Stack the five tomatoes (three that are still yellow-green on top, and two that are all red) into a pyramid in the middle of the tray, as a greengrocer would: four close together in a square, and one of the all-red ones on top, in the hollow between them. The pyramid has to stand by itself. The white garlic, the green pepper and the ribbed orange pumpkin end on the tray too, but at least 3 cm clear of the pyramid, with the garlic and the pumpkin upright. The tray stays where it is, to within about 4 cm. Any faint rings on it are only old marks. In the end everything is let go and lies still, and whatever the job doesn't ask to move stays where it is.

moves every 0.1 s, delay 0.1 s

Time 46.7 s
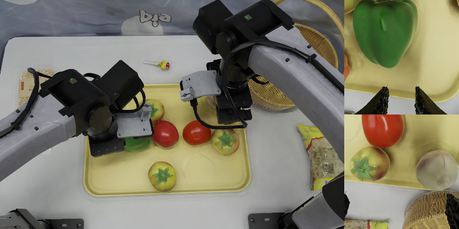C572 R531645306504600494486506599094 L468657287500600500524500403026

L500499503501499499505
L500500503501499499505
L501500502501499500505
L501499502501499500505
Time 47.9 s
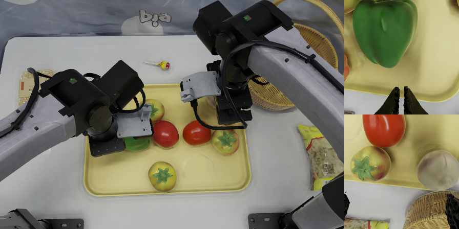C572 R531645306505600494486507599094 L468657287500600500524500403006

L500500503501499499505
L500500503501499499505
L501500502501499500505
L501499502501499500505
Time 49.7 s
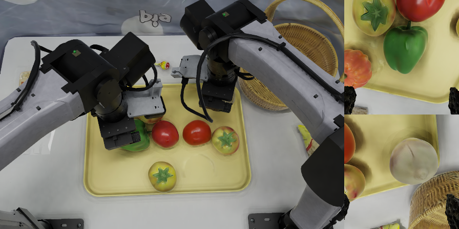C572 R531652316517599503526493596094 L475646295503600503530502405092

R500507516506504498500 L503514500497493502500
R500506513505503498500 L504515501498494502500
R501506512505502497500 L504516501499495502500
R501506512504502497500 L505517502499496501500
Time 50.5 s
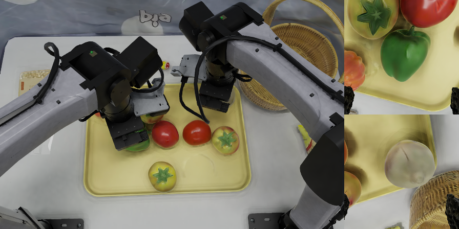C572 R531653318517598505529491595094 L476652295500600500539500408094

R501506511504502497500 L504511502
R501506511504501497500 L504509501
R501506511504501497500 L503508501
R501506511503501498500 L503508500
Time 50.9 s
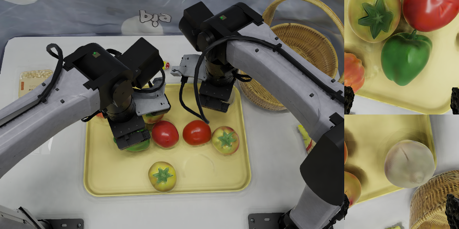C572 R531653318517598505530490595094 L477653296501600501541500409094

R502506511503501498500 L503508500
R502506510503501497500 L503508500
R502506510503501497500 L503508500
R502506511503501498500 L503508500
R501506511503501498500 L503508500
R502506511503501497500 L502507500
R502506511503501497500 L501504500
R502506510503501497500
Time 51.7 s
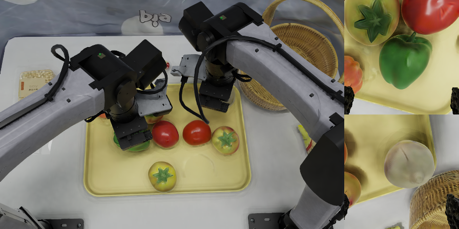C572 R531653318517598505529490595094 L477655296500600500541500409094

R502505511503501498500
R502505511503501498500
R501506510503501498500
R501506510503501498500
R502506510503501497500
R502506510503501497500
R502506511503501497500
R502506511503501498500
R502506510503501498500
R501505510503501498500
R501506510503501498500
R502505511503501497500
R502505511503501498500
R503513512503501498500 L500515500500504500500
R505520513503501497500 L500528501500507500500
R506524514503501497500 L500536501500510500500
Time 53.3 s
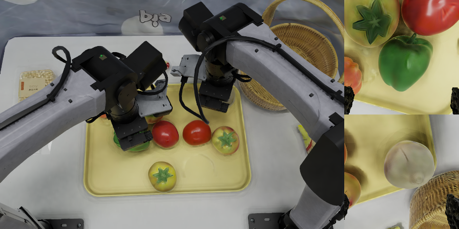C572 R531654318517598505529490595094 L477657295499600499541500409094

R505520515504501498500 L503525504502509499500
R504518516504501498500 L505519507503507497500
R505516516505501498500 L506515508504505497500
R506516516504501498500 L504516506503505497500
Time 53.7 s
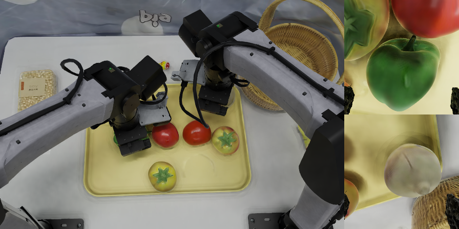C572 R531659318517598505530490595094 L477667295499600499535499406094

R507516515504501498500 L503515505502504498500
R506513515504501498500 L503512505502504498500
R507513515504501498500 L503509505501503498500
R507512515503501498500 L503508504501503499500
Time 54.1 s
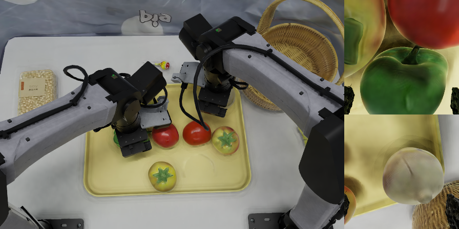C572 R531662318517598505530490595094 L477672295499600499534500406094

R507512515503501498500 L502508503
R507512514503501497500 L501509503
R507511513503500497500 L500507502
R507510513503500497500 L501504502
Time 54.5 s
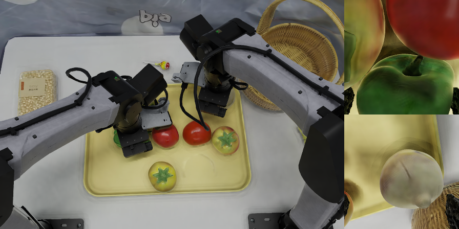C572 R532663318517598505530490595094 L477675295499600499534500406094

R507508513503500497500 L501501502
R507508513503500497500 L501500503
R507507512503501497500
R507507512502501497500
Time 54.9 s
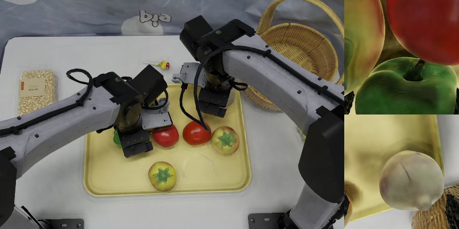C572 R531664319517598506530490595094 L478675296500600500533500406094

R507507512502501497500
R507507512503501497500
R507507512503501497500
R507506512503501497500
R507506512503501497500
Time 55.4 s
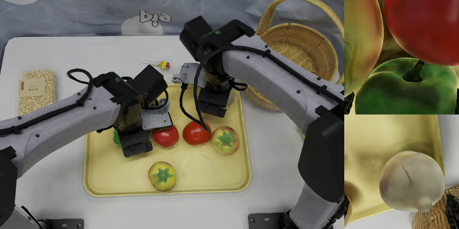C572 R531664318517598505530490595094 L478675296500600500531500405094

R507506512503501497500
R507506512503501497500
R507506512503501497500
R506506511502501498500
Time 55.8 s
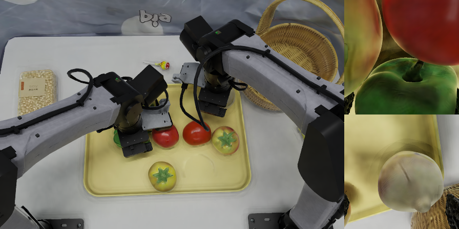C572 R532664320518598506530489595094 L478675296500600500531500405094

R504504508
R501501505
R500499503
R500499502
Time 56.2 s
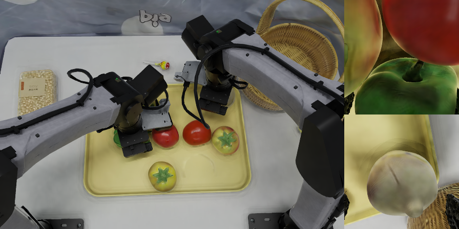C572 R533666321519598507530487594094 L478675296500600500531500405094

R500499502
R500499502
R500499502
R500499502
R500499502
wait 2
L500499500500500500495
L500499500500500500495
L500499500500500499490
L500499500500500499490
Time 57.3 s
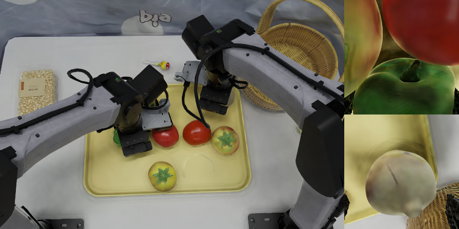C572 R533666321519598507530487594094 L478675296500600500531500405087

L501499500500500500490
L501499500500500500490
L500499500500500500490
L500499500500500500490
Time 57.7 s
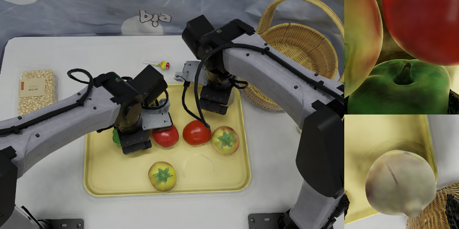C572 R533666321519598507530487594094 L478675296500600500531500405079

L500499500500500500490
L500499500500500499495
L500499500500500499495
R500501500 L500484499500500500495
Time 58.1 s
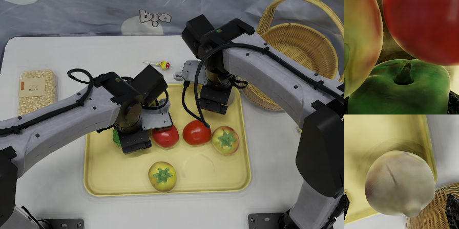C572 R533665321519598507530487594094 L478675296500600500531500405077

R501503501 L500469498500500500505
R501505501 L499455498
R501505500 L496460496
R502509499 L489456488499506501500
